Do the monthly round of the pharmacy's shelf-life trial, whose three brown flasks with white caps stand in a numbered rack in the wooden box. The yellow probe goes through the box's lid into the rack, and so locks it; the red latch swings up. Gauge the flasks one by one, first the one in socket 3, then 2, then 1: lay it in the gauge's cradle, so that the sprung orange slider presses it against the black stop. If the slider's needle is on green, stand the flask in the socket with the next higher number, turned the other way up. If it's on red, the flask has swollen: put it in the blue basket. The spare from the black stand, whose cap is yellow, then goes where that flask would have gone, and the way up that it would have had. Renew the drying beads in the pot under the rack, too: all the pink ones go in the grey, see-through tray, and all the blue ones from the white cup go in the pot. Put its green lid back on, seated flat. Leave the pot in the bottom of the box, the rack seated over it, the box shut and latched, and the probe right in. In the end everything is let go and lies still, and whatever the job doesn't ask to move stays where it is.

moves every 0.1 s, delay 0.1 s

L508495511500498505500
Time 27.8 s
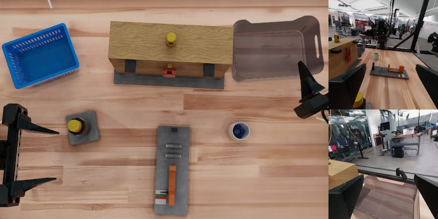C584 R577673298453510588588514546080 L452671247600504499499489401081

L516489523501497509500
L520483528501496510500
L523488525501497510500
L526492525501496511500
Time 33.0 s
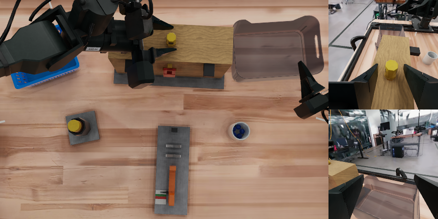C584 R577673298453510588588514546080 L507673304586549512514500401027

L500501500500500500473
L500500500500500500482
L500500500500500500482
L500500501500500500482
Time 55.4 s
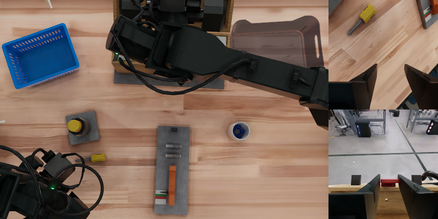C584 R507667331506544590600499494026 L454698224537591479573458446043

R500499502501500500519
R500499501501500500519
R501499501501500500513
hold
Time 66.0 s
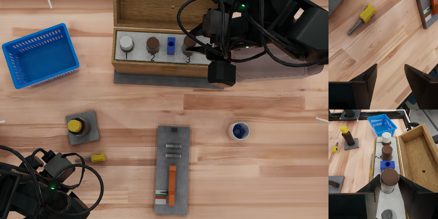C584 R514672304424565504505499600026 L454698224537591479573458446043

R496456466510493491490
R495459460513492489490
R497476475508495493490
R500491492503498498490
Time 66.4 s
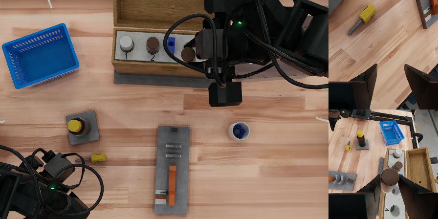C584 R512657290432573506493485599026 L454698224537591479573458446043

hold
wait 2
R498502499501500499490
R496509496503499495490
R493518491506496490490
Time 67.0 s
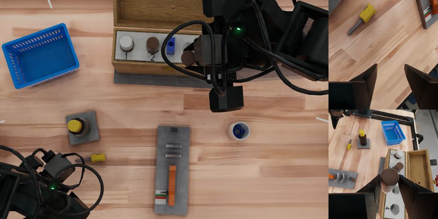C584 R512658290434574507492484598026 L454698224537591479573458446043

R491528486509494485490
R490536482512492481490
R491539476515489478490
R493542473519486475490
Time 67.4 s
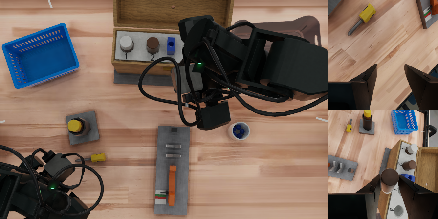C584 R508672283453587513475473593026 L454698224537591479573458446043

R495541470522483474490
R497539468525480473490
R499534466527477473490
R500529466528476473490
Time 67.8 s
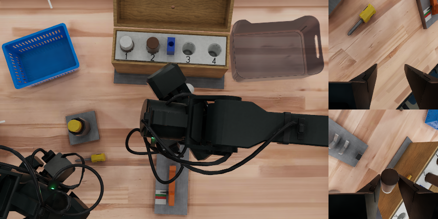C584 R507687270480592534439461569026 L454698224537591479573458446043

R500523467528476475490
R500518468527476477490
R499513469525476480490
R499509471523478482490
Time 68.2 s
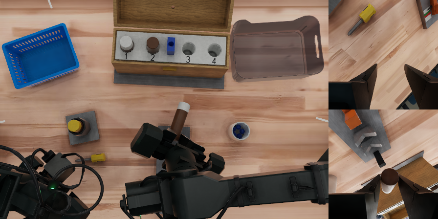C584 R508695256490578561409468527026 L454698224537591479573458446043

R498506475519482486490
R498504481515487491490
R499501489509492495490
R500500496503497498490
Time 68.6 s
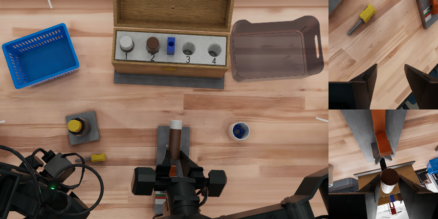C584 R507697249487565575403478502026 L454698224537591479573458446043

hold
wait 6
R500505498
R499510496501499500490
R499512496
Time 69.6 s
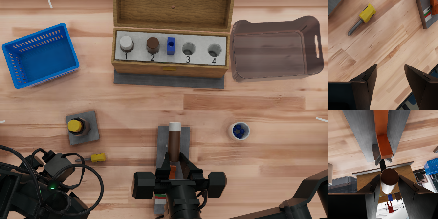C584 R507699248487565575402479501026 L454698224537591479573458446043

R500510497
R500505495
R500502492
R500500491
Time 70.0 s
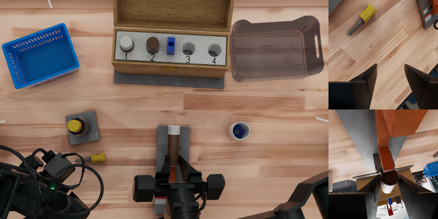C584 R507701246486565575402478500026 L454698224537591479573458446043

R500500496
R500500496
R500500494
R500501493
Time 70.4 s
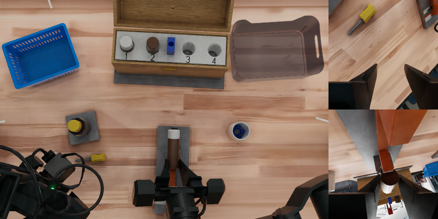C584 R507701244486564575402478501026 L454698224537591479573458446043

R500501494
R499500496
R500503497497500500490
R500504498495500500490
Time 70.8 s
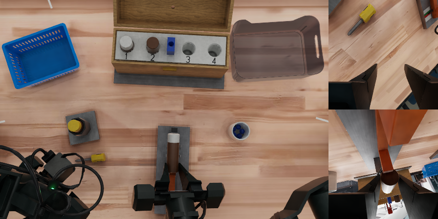C584 R507701243486565575402478501026 L454698224537591479573458446043

R501505499495500499490
R500505499495499500490
R500505499496499500490
R500505499495500500490
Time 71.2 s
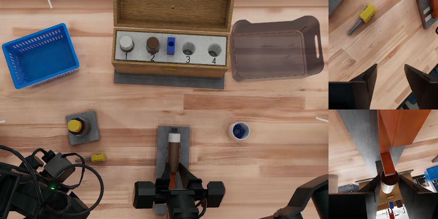C584 R507704242486570570402478502026 L454698224537591479573458446043

R500504500495500500490
R500504500495500501490
R500503499497500500490
R500502501
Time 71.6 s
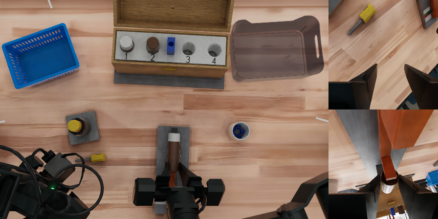C584 R507705242486574566403478504026 L454698224537591479573458446043

R500501502
R500501503
R501500502500499500520
R500500501500500500520
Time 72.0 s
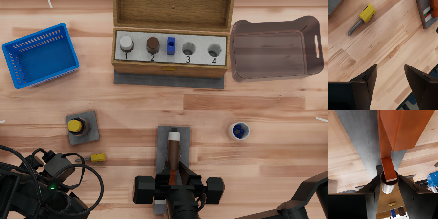C584 R507705243486574566402478504027 L454698224537591479573458446043

R500500500499500500517
hold
hold
hold
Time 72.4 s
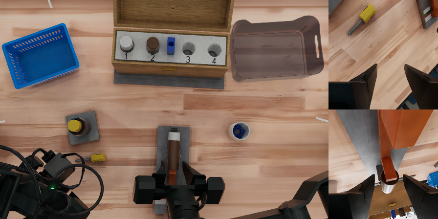C584 R507705243486575565402478504044 L454698224537591479573458446043

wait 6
R500486500
R501472500
R489463486499498508500
R479462472498496515500
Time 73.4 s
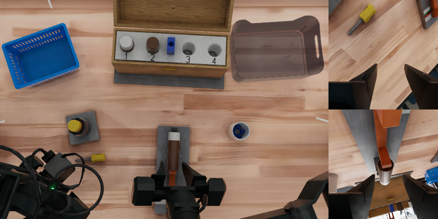C584 R506696242484575565403477503044 L454698224537591479573458446043

R481475475498496513500
R490488486498498507500
R494496493499500503500
R495497493499500503500
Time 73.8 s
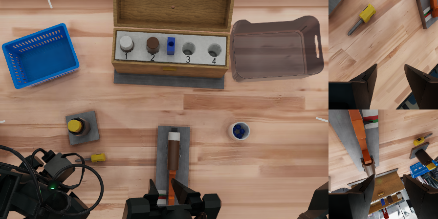C584 R500690234471573562407464500044 L454698224537591479573458446043

R495497493500499503500
R496498495500499502500
R496497495500499502500
R496497496500499502500
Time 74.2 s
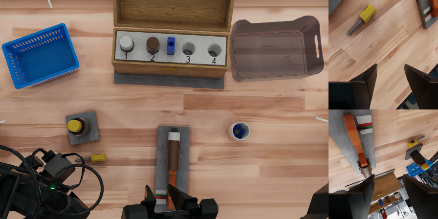C584 R499688232468573561408461499044 L454698224537591479573458446043

R497498497499500502500
R497499496499500502500
R497499497
R497499497500500502500
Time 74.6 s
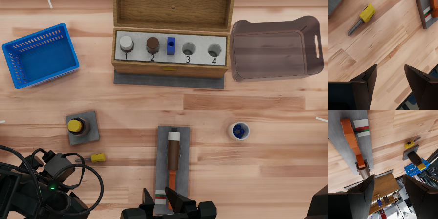C584 R497688230466572560409459499044 L454698224537591479573458446043

R498498497
R498499497
R497498497500499502500
R497499497
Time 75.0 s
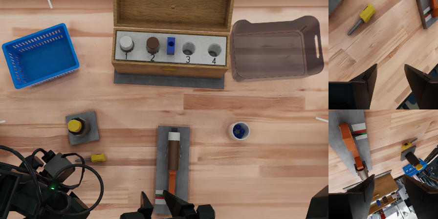C584 R497687229465572560410457498044 L454698224537591479573458446043

R498499497
R498498497499500501500
R498499497
R498499498500500502500
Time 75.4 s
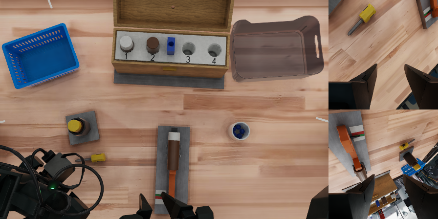C584 R496687228463571560411455498044 L454698224537591479573458446043

R498499498
hold
hold
hold
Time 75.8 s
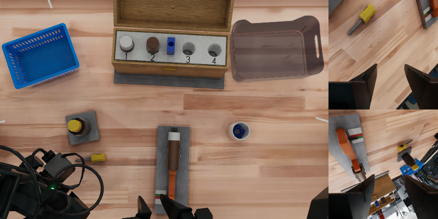C584 R495686227462571560411454498044 L454698224537591479573458446043

hold
L513498507496498502500
L526496514492496504500
L531495516490496505500
L530497516490496506500
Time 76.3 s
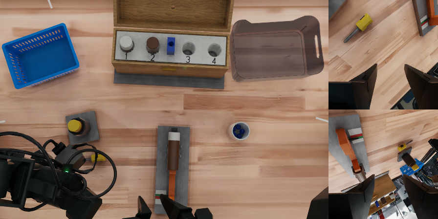C584 R495686227462571560411454498044 L462696228534590473577457454043

L531497517490495506500
L530497517491496505500
L530498517491496505500
L531499517490496505500
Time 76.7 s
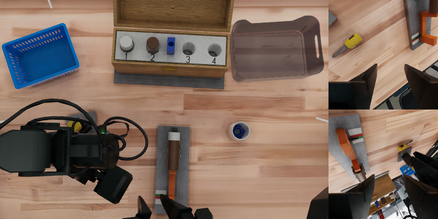C584 R495687227462571560411454498044 L474696235529588463583458464043

L530499516490496504500
L530499517490496504500
L531500518489496505500
L530500517489496504500
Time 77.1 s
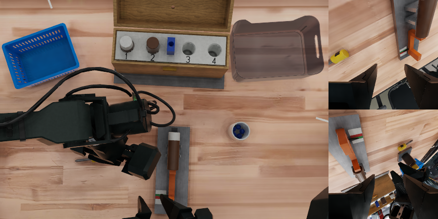C584 R495686227462571560411454498044 L486696242526584452588459476043

L530501517489496504500
L530501517489496504500
L527501516491497504500
L517501510494498503500
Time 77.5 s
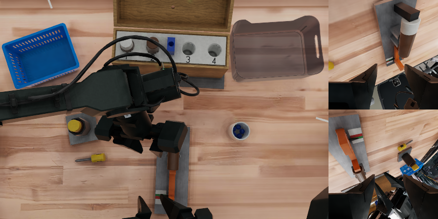C584 R495686227462571560411454498044 L498696249525577442591461487043

L514501507495498502500
L513502507495498502500
L514501508495498501500
L511500507496499501500
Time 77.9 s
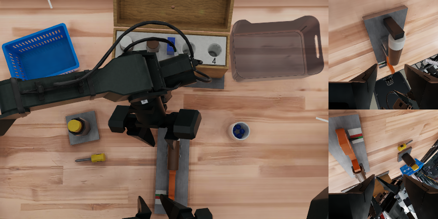C584 R495686227462571560411454498044 L503697252524574437592463492043

L509501505497499501500
L507501504497499502500
L506501503
L505501502498500501500
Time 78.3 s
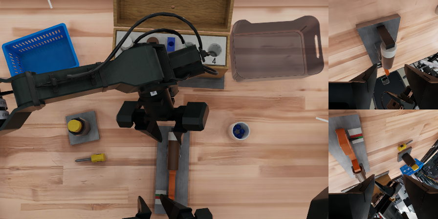C584 R495686227462571560411454498044 L506697254524572435593464495043

L504501502
L504501502498499501500
L504500503
L503500502
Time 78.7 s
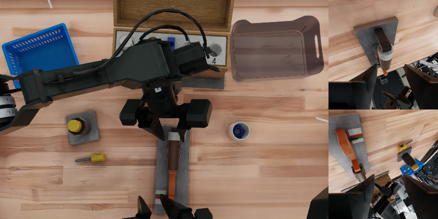C584 R495686227462571560411454498044 L508698255524571433593465496043

hold
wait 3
L500501500
L499502501
L499508500
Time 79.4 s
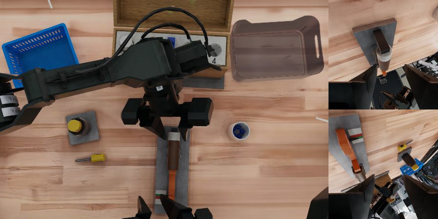C584 R495686227462571560411454498044 L508698255524571433594465497043

L499511500
L500512499
L500509499
L500506500
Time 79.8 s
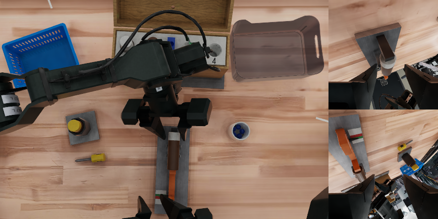C584 R495686227462571560411454498044 L508702255524571433594465497043

L500505500
L500505500
L500506500
L500506500
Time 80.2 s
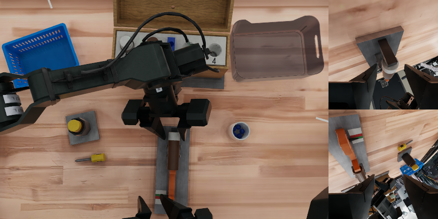C584 R495686227462571560411454498044 L508704255524571433594465497043

L500505500
L500503500
L500501500499500500460
L500500500499500500460
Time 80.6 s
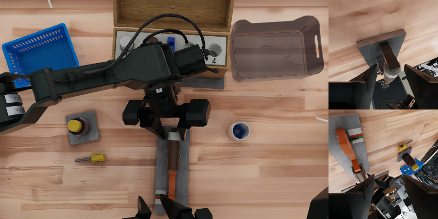C584 R495686227462571560411454498044 L508705255524570433594465497031

L500500500500500500470
L500501500501500500475
L500500499500500500475
L500500500500500500475
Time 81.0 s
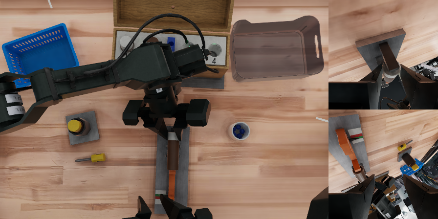C584 R495686227462571560411454498044 L508705255524570433594465497026

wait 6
L500484500
L499468500
L502468507506503496490
L504476515512507491490
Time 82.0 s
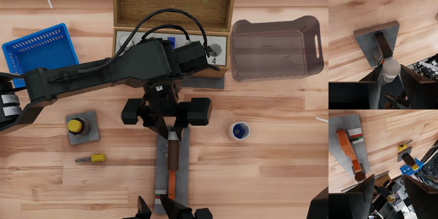C584 R495686227462571560411454498044 L508696256524571434593464495026

L505483519515510489490
L505482519515510489490
L505482518515509489490
L505483516515509489490
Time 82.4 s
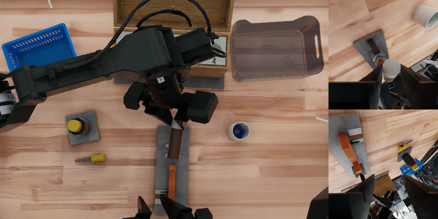C584 R495686227462571560411454498044 L510690263527580446585454474026

L506483516515509489490
L506484516515509490490
L506484517515509489490
L505484516516509489490
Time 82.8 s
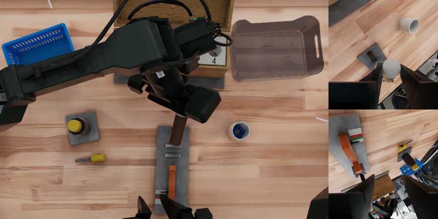C584 R495686227462571560411454498044 L512684270533585459573450454026

L505485515516509489490
L506485515515509490490
L507485515515510490490
L507486515515510490490
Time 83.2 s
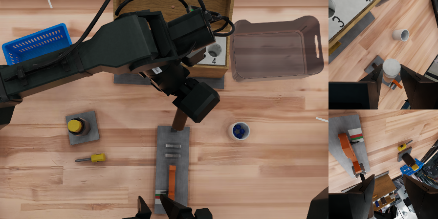C584 R495686227462571560411454498044 L515678276541587472558452435026

L508487515515509489490
L507487515515509489490
L508488516516509490490
L508488517516509490490
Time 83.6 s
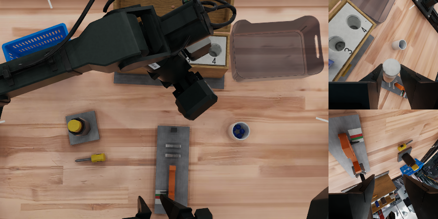C584 R495686227462571560411454498044 L518673282551585484542460418026

L509489518516509490490
L510490518515509490490
L511491519515509490490
L512492520516510490490
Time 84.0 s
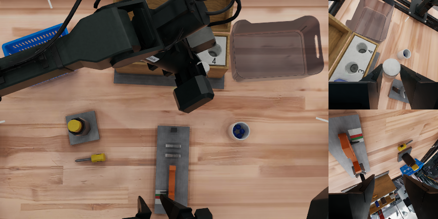C584 R495686227462571560411454498044 L522669289561579494525473407026

L513494521515509490490
L512496520513508492490
L509498516510506494490
L508499512508505495490
